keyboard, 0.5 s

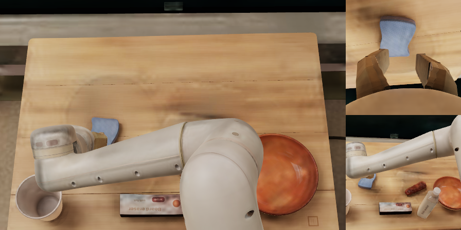R -206 1233 472, 7 87 49, -99 -1 15, 90. Camera 1326, 0 92 39, 100 0 0

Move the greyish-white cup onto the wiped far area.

> a35 r60 s95 k20 q17 j4 x25
